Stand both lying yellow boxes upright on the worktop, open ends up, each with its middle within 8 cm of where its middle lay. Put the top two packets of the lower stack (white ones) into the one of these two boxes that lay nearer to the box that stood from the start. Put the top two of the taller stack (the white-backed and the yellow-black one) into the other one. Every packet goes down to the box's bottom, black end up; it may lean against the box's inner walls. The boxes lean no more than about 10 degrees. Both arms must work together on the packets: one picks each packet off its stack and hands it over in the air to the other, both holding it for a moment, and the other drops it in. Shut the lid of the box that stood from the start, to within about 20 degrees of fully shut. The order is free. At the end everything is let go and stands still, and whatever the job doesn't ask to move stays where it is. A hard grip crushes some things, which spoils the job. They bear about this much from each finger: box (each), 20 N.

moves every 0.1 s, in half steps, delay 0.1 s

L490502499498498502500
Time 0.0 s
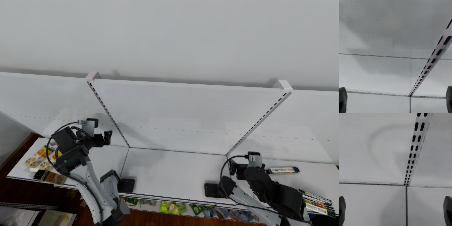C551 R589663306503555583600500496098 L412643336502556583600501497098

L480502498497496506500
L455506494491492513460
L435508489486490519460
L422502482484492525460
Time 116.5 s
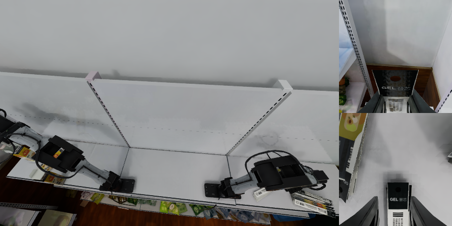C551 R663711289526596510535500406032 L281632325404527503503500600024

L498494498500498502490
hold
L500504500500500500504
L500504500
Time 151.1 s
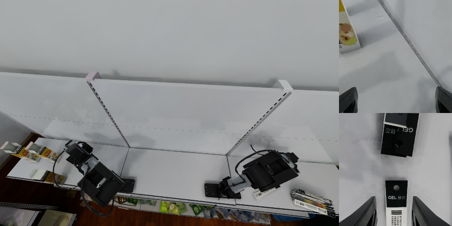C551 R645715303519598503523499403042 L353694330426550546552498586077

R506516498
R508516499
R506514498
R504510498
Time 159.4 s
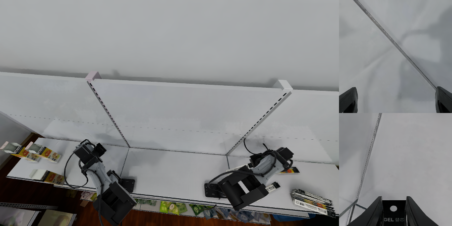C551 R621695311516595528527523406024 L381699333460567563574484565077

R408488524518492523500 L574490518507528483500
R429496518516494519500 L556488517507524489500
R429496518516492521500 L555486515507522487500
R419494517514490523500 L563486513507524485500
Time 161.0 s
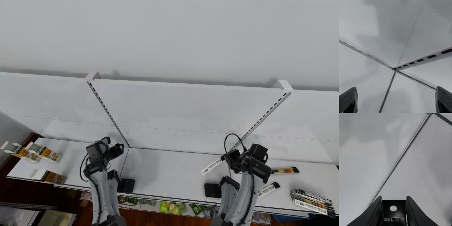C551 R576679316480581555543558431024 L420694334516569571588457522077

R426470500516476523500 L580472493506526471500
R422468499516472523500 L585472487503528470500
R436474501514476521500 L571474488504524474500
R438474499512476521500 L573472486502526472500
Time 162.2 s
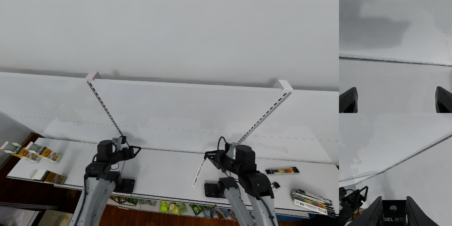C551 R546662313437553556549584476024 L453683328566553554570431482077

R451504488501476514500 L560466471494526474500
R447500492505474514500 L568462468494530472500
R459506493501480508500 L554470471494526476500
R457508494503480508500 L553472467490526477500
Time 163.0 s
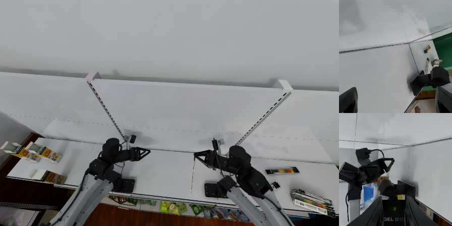C551 R530653309415532541537593504024 L470672320588535531545418464077

R456512500508482503500 L547476462488528481500
R452520500506484501500 L545478458485528483500
R440514499510480505500 L552474453486534481500
R450518500508484501500 L543482460487528485500
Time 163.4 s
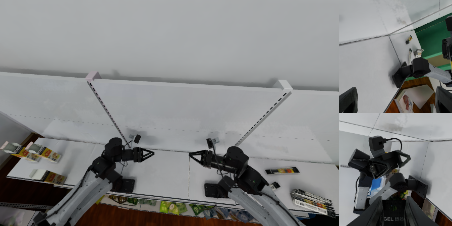C551 R522646306407518532525594521024 L479665315596524516529415456077

R448526498508484499500 L540484454483530487500
R437518491514480503500 L544474448485534485500
R447522492510484501500 L536482455487530487500
R453534494510488495500 L534480453487530487500
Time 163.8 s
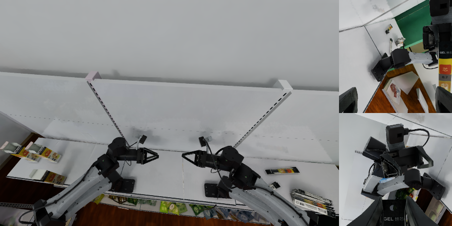C551 R512642303403508521515594531024 L487659308599515498512412455077

R457530496512490497500 L532476453489530487500
R455528494514488497500 L532480449487530491500
R468538501507494491500 L519492464486520497500
R478542502505496490500 L515488469490518495500
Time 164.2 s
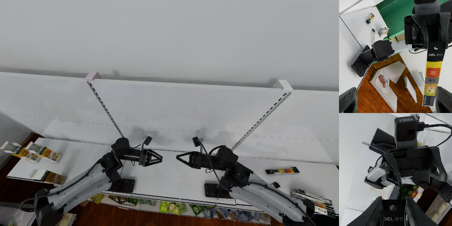C551 R507641301401504515510592537024 L492656303599510486503410456077

R482536501505498494500 L516480473493518493500
R482534501505498494500 L516482471494518495500
R482538503503498492500 L514484473494516495500
R484538505503498492500 L510482475496514494500
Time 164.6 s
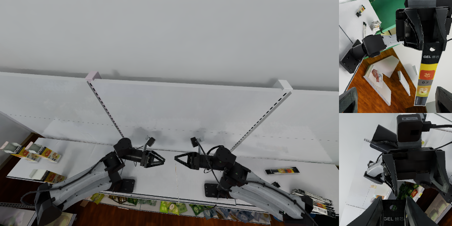C551 R506640301401503514508592539024 L494653300598506479496410457077

R486538503503498492500 L506484479496512496500
R488538503503498492500 L506486479496512496500
R488540503501498490500 L508482479496512494500
R488540503501500490500 L508484477496514494500
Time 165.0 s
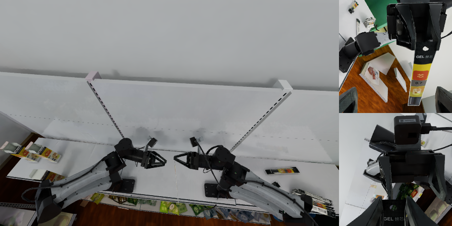C551 R506640301401502513508591540024 L496652298597503475492410458077

R490538503501500490500 L504488482496510496500
R490538505501500492500 L501492486496508498500
R493532507501500492500 L499492488498506498500
R496520504 L499492490498506498500
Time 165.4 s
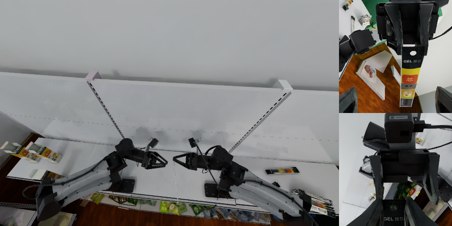C551 R504645301401506513511591540024 L496651297596503473491409459077

R500506502 L499492490
L499492490
L499494492
L500496494
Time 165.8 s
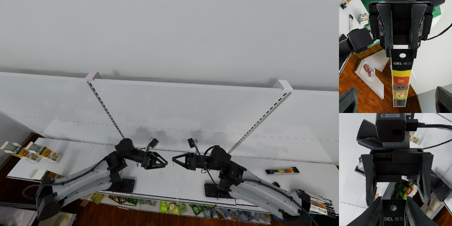C551 R504645301401507513511591541024 L496651296596502471490409460077

hold
hold
hold
hold
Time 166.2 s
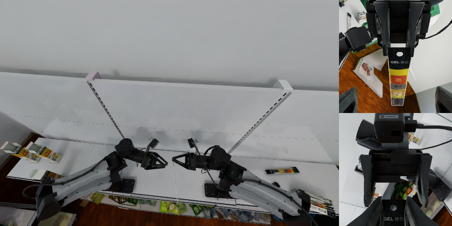C551 R504645301401507513511591541024 L496650296596502470489409460077

L504500500
L508500497
L516500495
L524502494
L528502496500494500500
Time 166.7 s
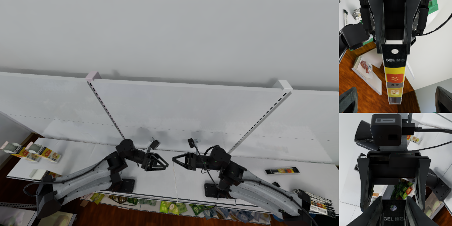C551 R504645301401507513511591541024 L498650293594501467487409460077

L530502499500490500500
L530502503500490500500
L531502505500488500500
L525504508500488502500
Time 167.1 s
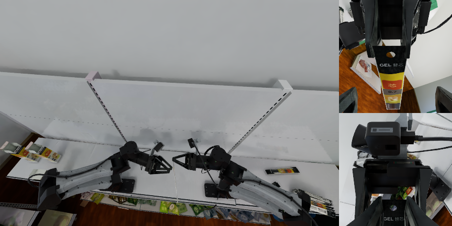C551 R504645301401507513511591541024 L503651290594502466488409461077

L521504508500490502500
L519498508500490500500
L519502506500492500500
L515502507500492500500
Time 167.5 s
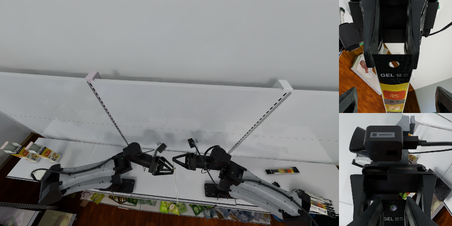C551 R504645301401507513511591541024 L506651289594502467488409460077

L515502509500492502500
L513502509500492502500
L511502509500492500500
L507504509500492500500
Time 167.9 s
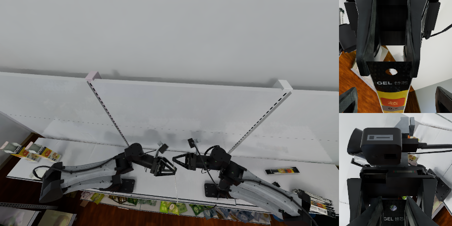C551 R504645301401507513511591541024 L507650289595502468488409460077

L505506510500492502500
L503508510500494502500
L503506510500494502500
L503506510500494502500
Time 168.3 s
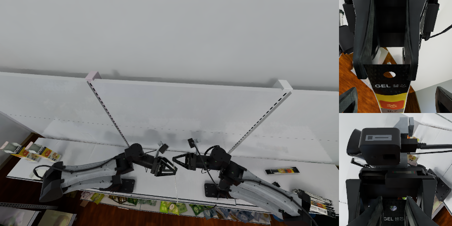C551 R504645301401507513511591541024 L507650289595501468488409460077

L503506508
L500506506
L500506504
L500506502
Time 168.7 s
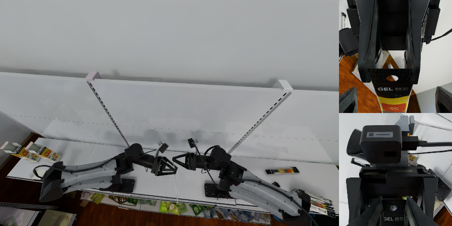C551 R504645301401507513511591541024 L508650290596501471489409460077

L500506500
L500506500
L500506500
L500504500
L498504500
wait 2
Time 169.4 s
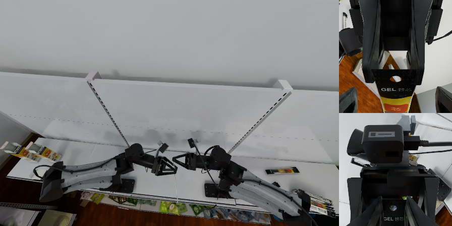C551 R504645301401507513511591541024 L508651290596502471490409460077

hold
L500502498500500500460
L500502498500500500460
L498502500500500500461
L498502500500500500478
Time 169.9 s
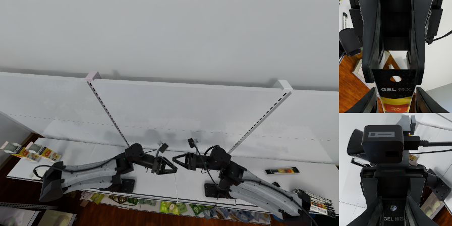C551 R504645301401507513511591541024 L508651290596502471490409460025

L498502500500500500490
L500502498500500500493
L500502500500500500493
L500502500500500500493
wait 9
R500498500500500502514
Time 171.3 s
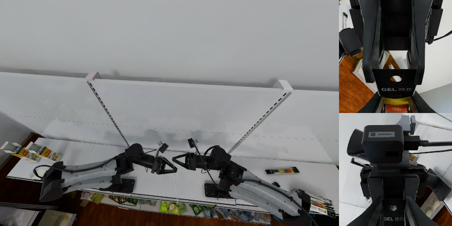C551 R504645301401507513511591541027 L508651290596502471490409460024

R500498500500500502508
hold
L500496500
L500496500
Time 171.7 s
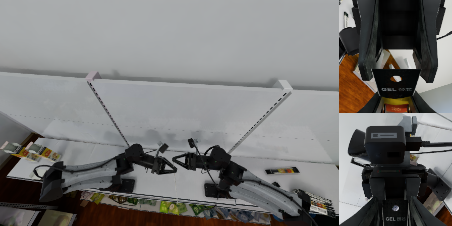C551 R504645301401507513511591541033 L508651290596502471490409460024

L500496500
L500496500
R506500500 L496496502
R514500499 L492496503
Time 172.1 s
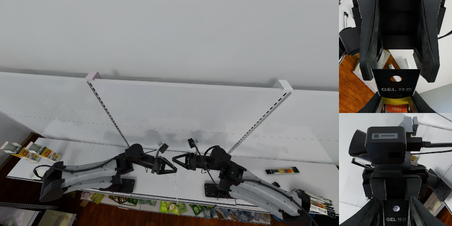C551 R505645301401506513510591541033 L508651290596502471490409460024

R536504503502504496500 L477496512500498500490
R553512506501506490500 L464500521500494502490
R565516511507510487500 L456504532502488506504
R569516512511510487500 L455508534503486508500
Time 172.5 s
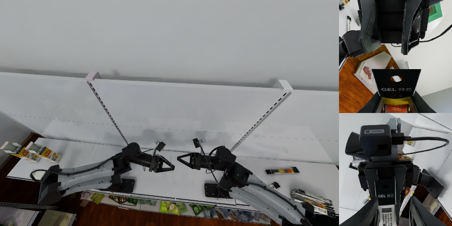C551 R515649304403513521520591536033 L502651295597504477495409459024

R563510511515508487500 L459508536503484508490
R561514509515508485500 L461508539505482508490
R563514507517508485500 L461510543505478510504
R563506505521508484500 L464506545505476510500
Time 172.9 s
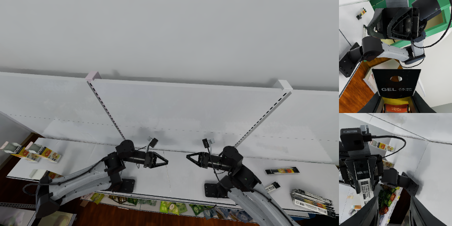C551 R525657309408524532534589531033 L496653301599510488505409459024

R560502503521510486500 L458500550507472509490
R558500503523512486500 L455494556509466509490
R548496500523508488500 L460482550511470507504
R548494504523512486500 L454476554513466507500
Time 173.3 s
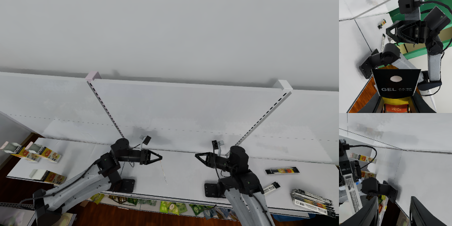C551 R538664312417533545546586522033 L489657308598519503518410461024

R553494508523518486500 L445478559513462511500
R535486507523510488500 L456476546515470507490
R533484511523510486500 L454472544515470507490
R542488517517518485500 L442476547513466513504
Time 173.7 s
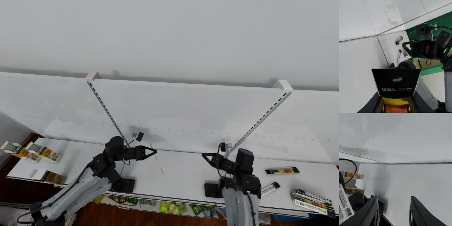C551 R546668314426536557553583515033 L481658315594526521532413463024

R535488515515514487500 L453476538513472509500
R540488517513514483500 L449472538515470509490
R550490518510520481500 L437478539513466513490
R540486517511514483500 L448476530513472511504
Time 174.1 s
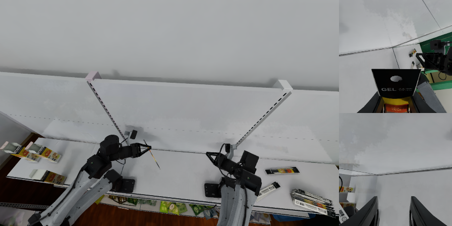C551 R556670318441542569559581501033 L470659323585534540547417470024

R547490514508516479500 L446470531515470513500
R559494513502522478500 L434474532511466517490
R577502514498528472500 L419474537512458519490
R583506509491526469500 L417470537514458521504
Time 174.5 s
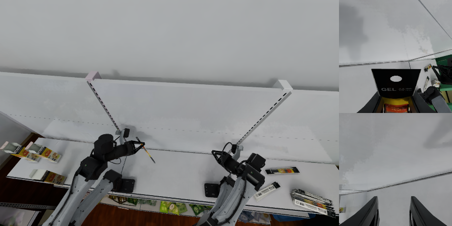C551 R565672320454546576562578489033 L461659327574541554559422478024

R561504505494514472500 L442470523513472515500
R562506497488512475500 L444470521513474517490
R572510492484516477500 L437474519509470517490
R568508492484514479500 L443474519509472515504
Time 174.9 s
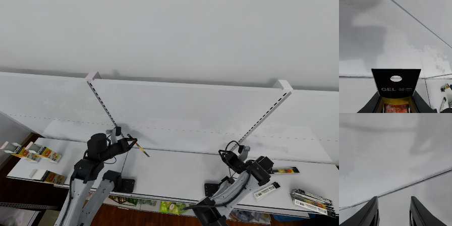C551 R576675320469556577565571474033 L451657331560545566568428487024

R567510486482512477500 L443474519507474517500
R575512482480514478500 L439478517505472518500
R577512480478514480500 L439476519505472518490
R578514475476512482500 L439478517505472518490
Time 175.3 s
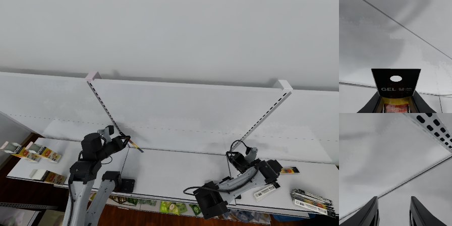C551 R587678318481565574565564460033 L441655334544548576575434498024

R582514473474512480500 L439476515504472520504
R588514471474512480500 L435476515502472520500
R588516467474512482500 L433474516502472520490
R587516465473512484500 L433476514502472520490
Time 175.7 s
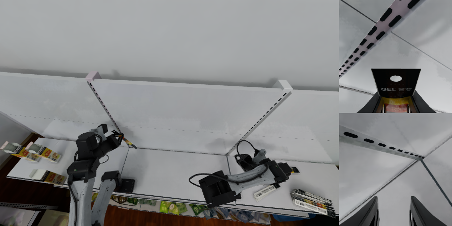C551 R600682314492575566564554446033 L431653336527551582580441510024

R585516463473512486500 L435476511502472520504
R564508471479508488500 L452480508501480514500
R564508471479510488500 L448480506499478514500
R574508468479510488500 L442478507499476514490
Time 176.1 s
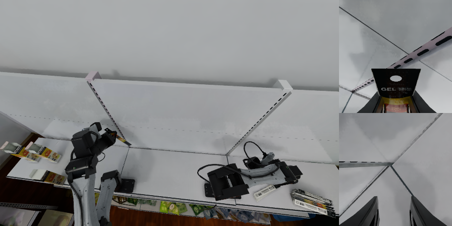C551 R611687310499582557562546436033 L423652338513552584582447520024

R585510463477514488500 L432474508500472518490
R564508471481512492500 L448478504499480514504
R564508469481512492500 L446476503499480514500
R573508466479516492500 L438472503499476516490
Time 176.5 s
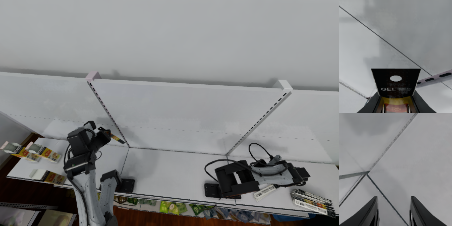C551 R621690305506587550559537428033 L414650339499553584583453531024

R587512461477518490500 L432470504500474518490
R566508468481514494500 L446476503499480514504
R565508466479516494500 L442472501501478516500
R573510464479518492500 L434468502501476518500
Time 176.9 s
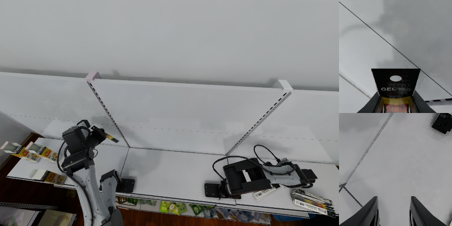C551 R632694301512591541555528421033 L405649340486555583581459541024

R587514457477522492500 L424464500502472520490
R565510464480518496500 L440470499499478516490
R565510464480518496500 L438470497499478516504
R573512462477518494500 L429466496500474518500
